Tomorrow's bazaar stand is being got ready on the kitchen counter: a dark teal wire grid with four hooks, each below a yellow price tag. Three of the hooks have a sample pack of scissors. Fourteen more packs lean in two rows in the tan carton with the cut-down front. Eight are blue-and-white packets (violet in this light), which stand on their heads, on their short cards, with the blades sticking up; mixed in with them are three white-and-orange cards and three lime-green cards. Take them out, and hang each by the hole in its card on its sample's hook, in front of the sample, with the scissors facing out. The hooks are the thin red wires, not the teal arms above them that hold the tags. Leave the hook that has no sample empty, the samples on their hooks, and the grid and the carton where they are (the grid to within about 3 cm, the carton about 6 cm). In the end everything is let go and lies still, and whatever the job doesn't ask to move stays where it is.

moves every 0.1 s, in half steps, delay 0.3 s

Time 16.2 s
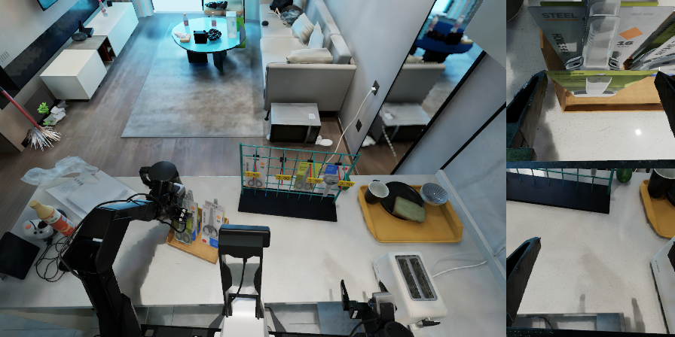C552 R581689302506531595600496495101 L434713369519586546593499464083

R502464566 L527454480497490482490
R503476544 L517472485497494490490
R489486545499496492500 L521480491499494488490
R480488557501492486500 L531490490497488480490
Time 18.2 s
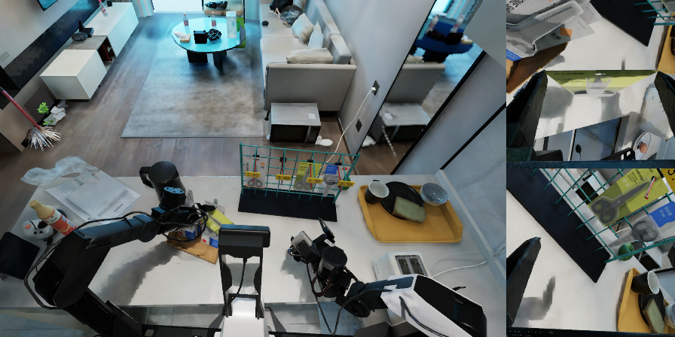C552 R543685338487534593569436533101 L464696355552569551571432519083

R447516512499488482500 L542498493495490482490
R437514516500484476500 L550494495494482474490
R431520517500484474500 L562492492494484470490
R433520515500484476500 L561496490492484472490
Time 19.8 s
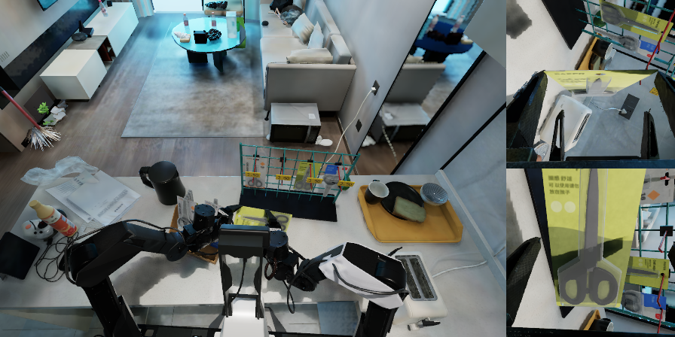C552 R510692347478541588523414546101 L492694353560549563521414547083

R491506509500496494500 L518496499
R493506511 L516496499
R495506512 L516496499
R499504508 L512494499
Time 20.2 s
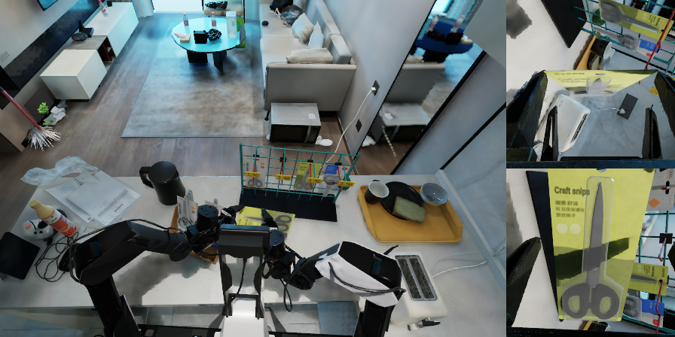C552 R508693347477542588520414546101 L494694353560549563520414547083

R500502502 L508494499
R498502500 L504492500
R498502502 L504492502
R500500502 L504492502
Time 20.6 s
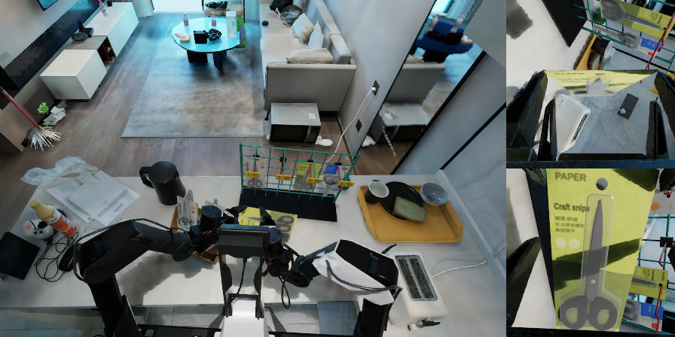C552 R508694349477542588520414546101 L495695353560549563521414547083

R500500500 L504494500
L502496498
hold
hold
hold
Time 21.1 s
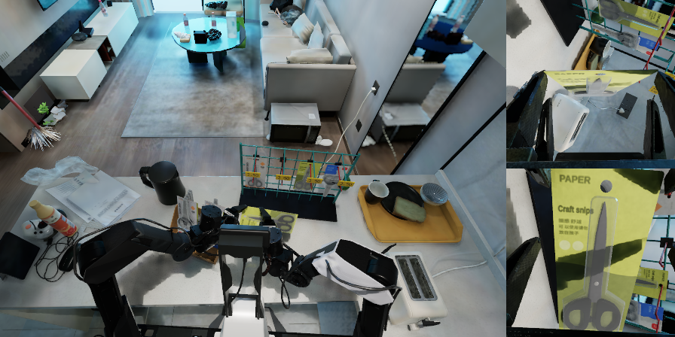C552 R507694349477542588520414546101 L496694353561548563520414547083

R498504506
R499506510
R499510514
R497510514
R499508512
R499506512
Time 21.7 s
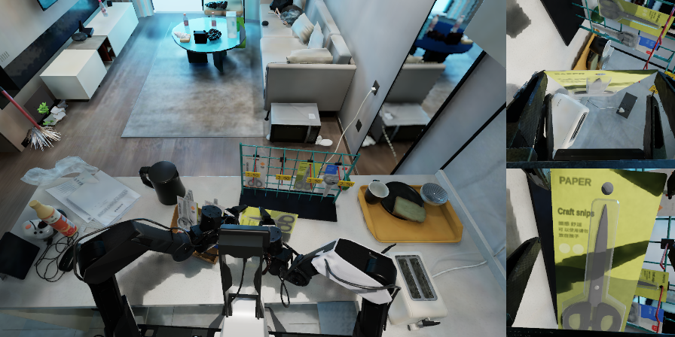C552 R507695350477542588519414547101 L496694353561548563520414547083

R499506512
R499506512
R499506510
R498502506
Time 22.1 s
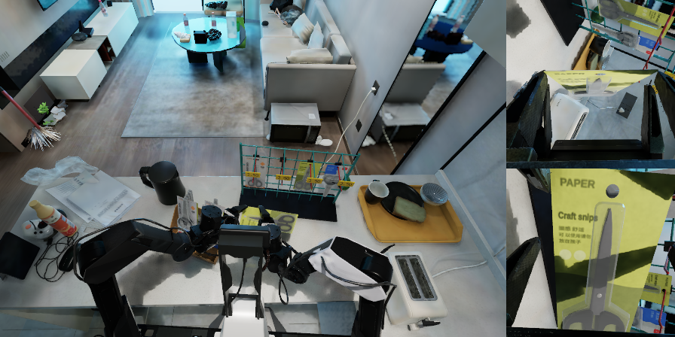C552 R507696352477542588519414547101 L496694353561548563520414547083

hold
hold
hold
R500500502500500500460
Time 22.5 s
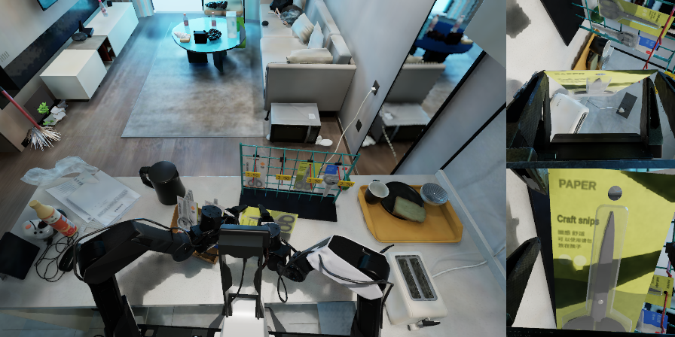C552 R507697353477542588519414547101 L496694353561548563520414547083

R500500500500500500460
R500500500500500500460
R500500500500500500460
R500500500500500500460
R500500500500500500460
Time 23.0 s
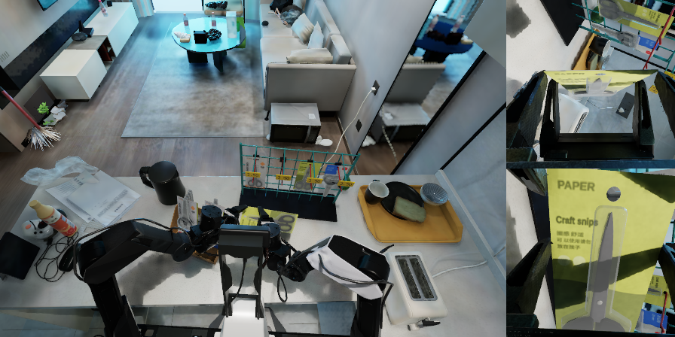C552 R507697354477542588519414547082 L496694353561548563520414547083

hold
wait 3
L498500498500500500519
L496500496500500500519
R520502501500502506490 L477496490500502502515
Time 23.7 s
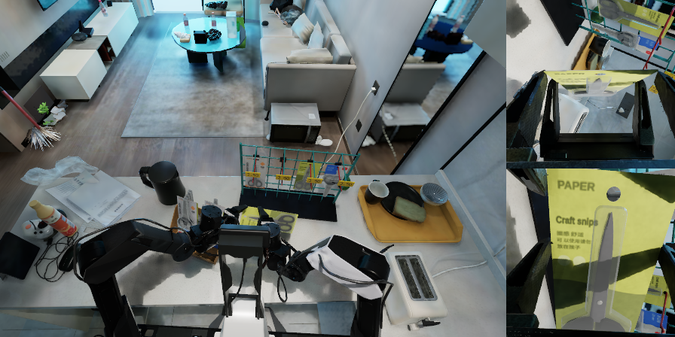C552 R507697354477542588519414547082 L496694353561548563520414547083

R540504499501506510490 L459490483502502504500
R552502502501514518490 L449490487511506515500
R549496507502518528490 L447498494516510527500
R541496507502520530490 L460510499516510531500
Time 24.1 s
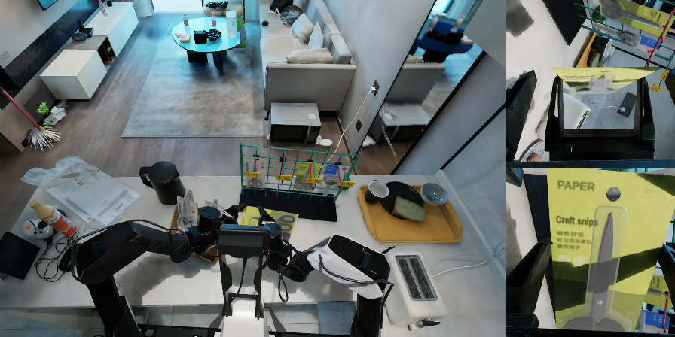C552 R510698354477541588523414546082 L492693351561548563521414546100

R537498508502520530490 L470512504518510531500
R533498508502520530490 L474516506518512531500
R535498508502520530490 L474518506516512531500
R535500508502520530490 L474516508516510531500
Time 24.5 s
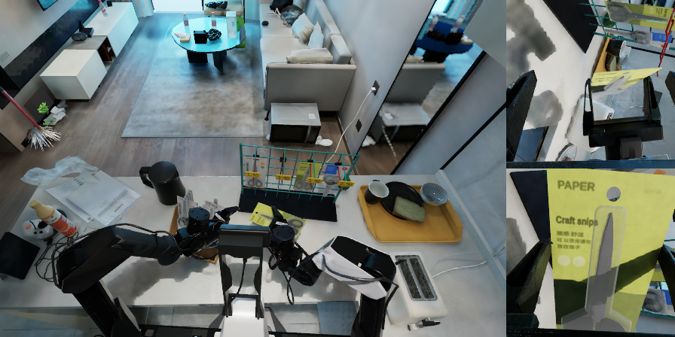C552 R517697355480535592547421540082 L485693350556551565542415531100

R537500508502520530490 L474514508518512531500
R535500508502520530490 L474516506518512531500
R535498508502520530490 L474516506518510531500
R537498510502520528490 L476516506518510531500
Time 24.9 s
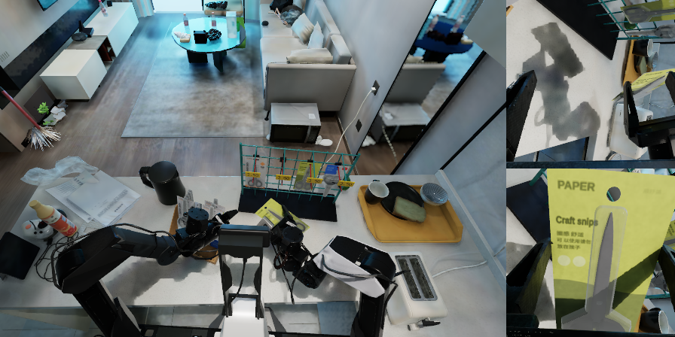C552 R524696357485529594569435531082 L481696352551555566563424514100

R537496510502520528490 L476516506516512531500
R539494509504520530490 L474518506516512531500
R541494509504520532490 L472518508518512531500
R543496511502520530490 L470520508518512531500
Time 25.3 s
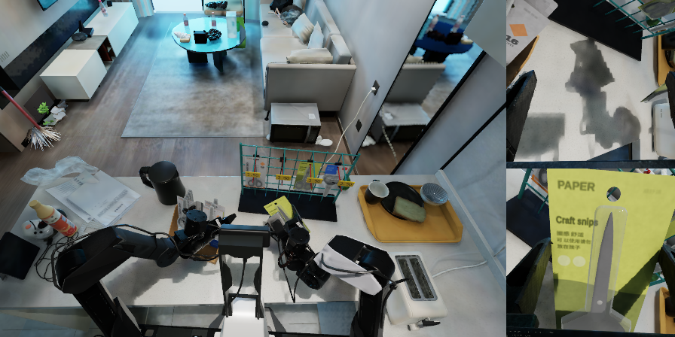C552 R530695359493525596585452519082 L477699353545556570579439498100

R543496511502520530490 L470520506516510531500
R543494509502520530490 L470522506516510531500
R541492509502520530490 L472522506518512531500
R543490511504520530490 L470524506516510531500
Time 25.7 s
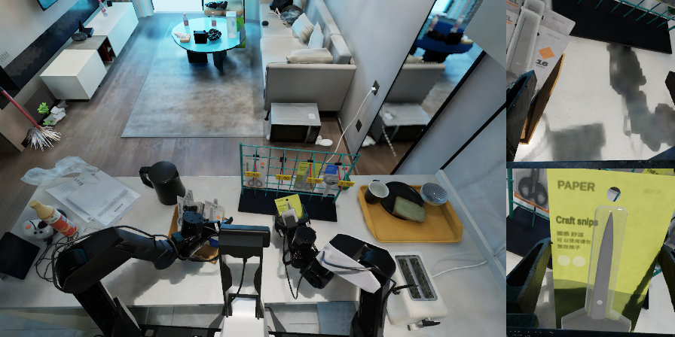C552 R537694361500523597596473506082 L472701354540554574589459482100

R545492513504518528490 L470526506516510533500
R545494513501514520490 L471522510516512531500
R541496511501510512490 L471524512514510527500
R526496506500506506490 L480518507507506518500
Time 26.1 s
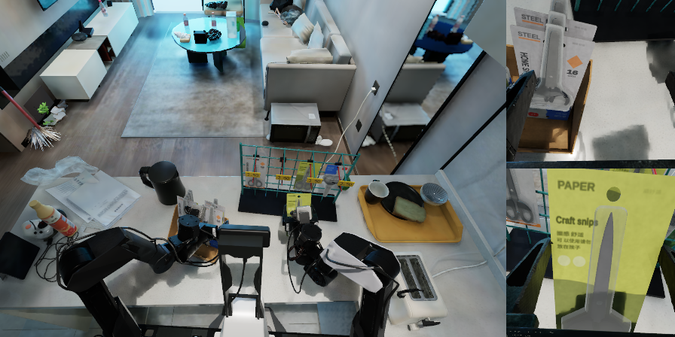C552 R545693364508522597600495493082 L468704356535551578594483469100

R519500509 L485516511503502510500
R513502511 L487508517502502506500
R515502513 L485510517
R509502507 L491508511
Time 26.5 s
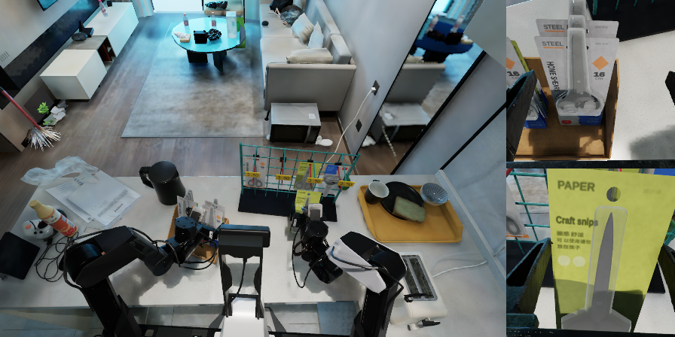C552 R551693366511522597599500489082 L464706358533550580593498464100

R505502508 L493506511
R503504512 L493506513
R505504512 L491508515
R505504512 L491506513
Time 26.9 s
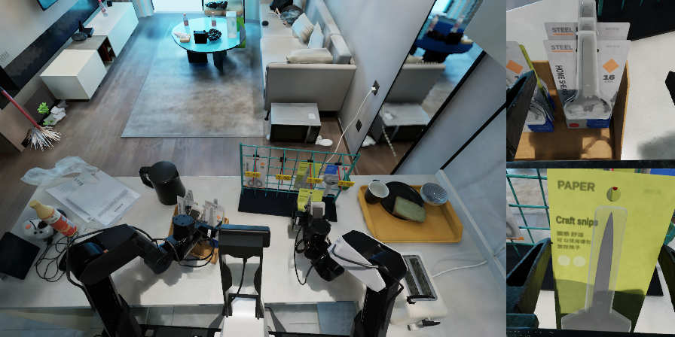C552 R553693368511522597599500488082 L462707360532550580593499463100

R503504510 L491506513
R500502506 L495504508
L496506502
L498506500
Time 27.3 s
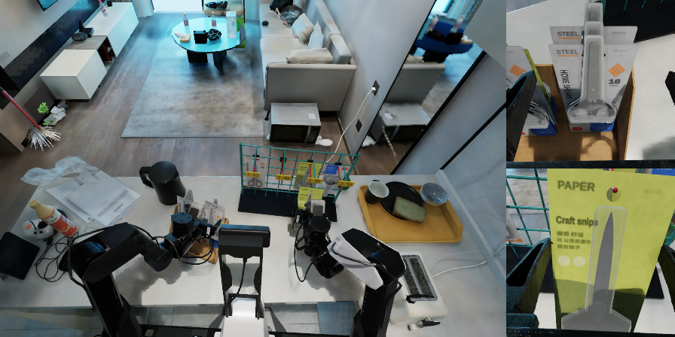C552 R553694370511522597599500488082 L461708362532550581593499463100

L498506500
L498504500
L498504500
L498504500
L498504500
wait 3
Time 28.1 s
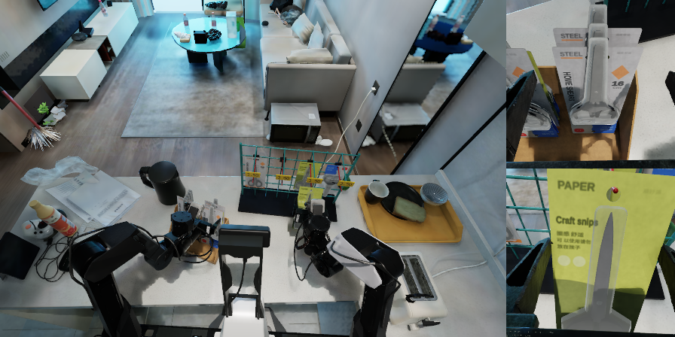C552 R553694370511522597599500488082 L461708363532550581593500464100

R502502504 L500500502500500502460
R502502506 L500502502500500502460
R505504510 L502502506500500500462
R505506512 L502502506500500500481
R507508514 L503502508500500500493
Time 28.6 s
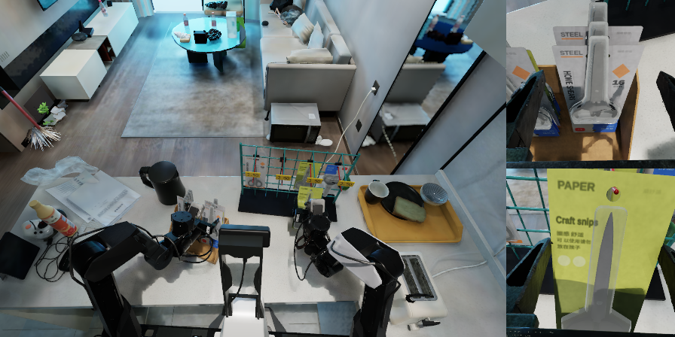C552 R554694370511522597599500488082 L461709363532551580593500463066

R507508514 L503504508
R505508514 L503504508
R503510512 L503504508
R503510512 L505502508
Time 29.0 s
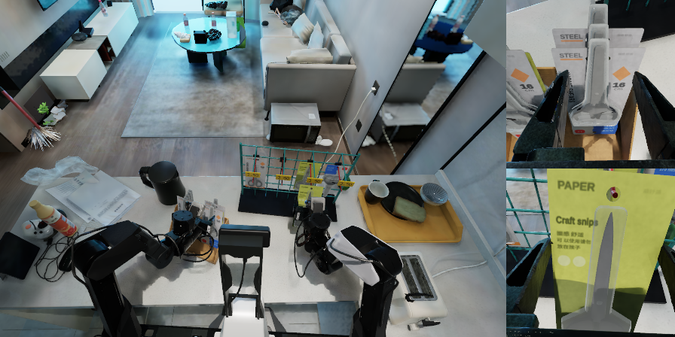C552 R554695373511522597599500489082 L461709364532551580593500463048

R503508514 L503502508
R503504516 L503502508
R503504516 L503502508
R503504514 L505502508
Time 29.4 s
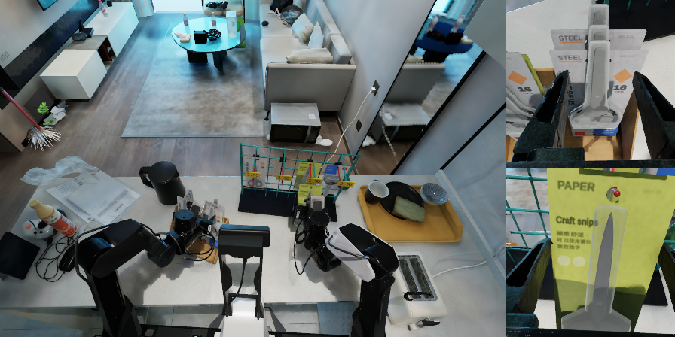C552 R555697375511522597599500489082 L462710365532551580593500463048

R503502514 L505502508
R503502514 L503500508500500498500
R505502516 L503502508
R505502516 L503502508
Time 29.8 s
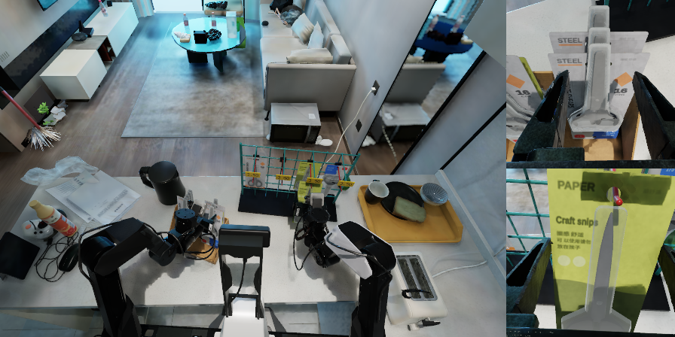C552 R555697378511522597599500489082 L462711366531551580593500463048

R503502514 L503504508
R503504512 L503502508
R503506512 L502502506
R503506508 L502500504
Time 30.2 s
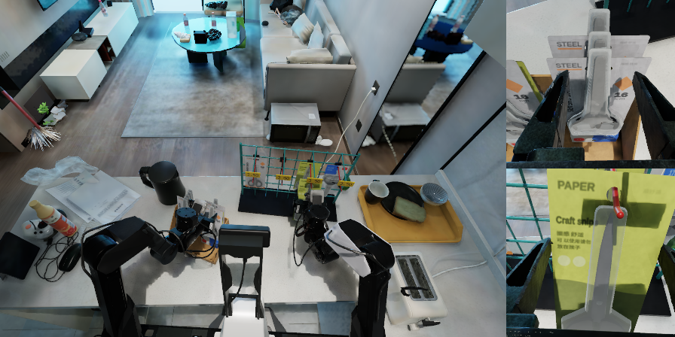C552 R555697381511522597599500488082 L463712367532551580593500463048

R502502502
hold
hold
hold
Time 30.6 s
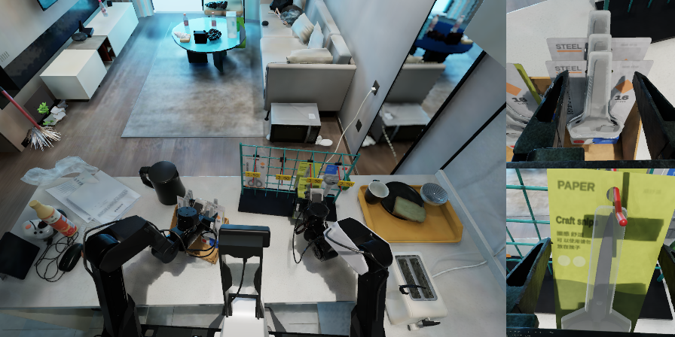C552 R555698382511522597599500488082 L463712368532551580593500463048

R500502500500500500520 L500498500500500500460
R500502500500500500520 L500500500500500500460
R502502500500500500516 L500500500500500500467
L500500500500500500481
L500500500500500500481
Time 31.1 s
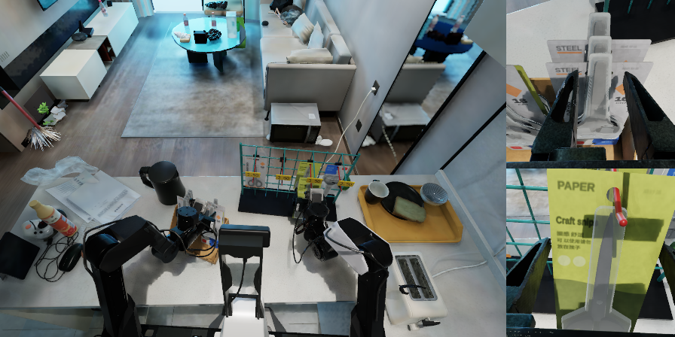C552 R555698382511522597599500488099 L463712368532551580593500463019

L500500500500500500481
hold
R497498482 L497476488
R494494466 L493450478
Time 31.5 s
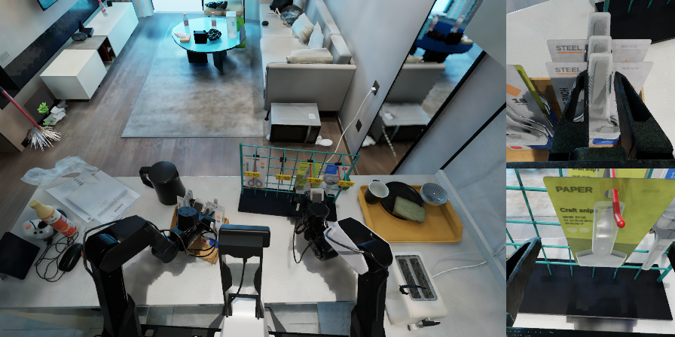C552 R556698382511522597599500488101 L463712368532551580593500463019

R493494454498500502500 L492426472
R491490451 L492416472506500496490
R491492457500500504500 L494430474
R487494459499502514500 L496434472501494490490
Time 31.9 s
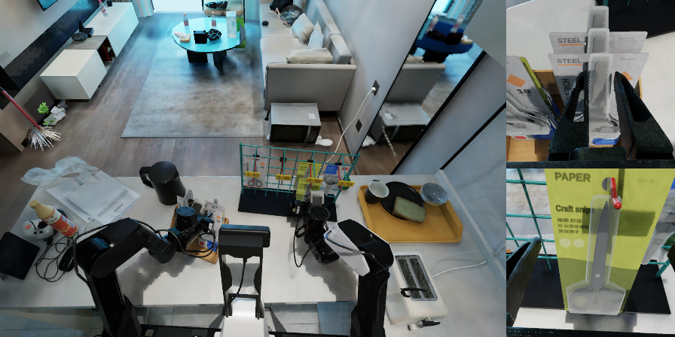C552 R555698378511522597599501488101 L462707365531553579593500463019

R483496459495504520500 L498430468497490482490
R486496473497502512500 L503446478501494486490
R487494485497502514500 L507472489501490480490
R487494491496504524500 L513498491494484472490
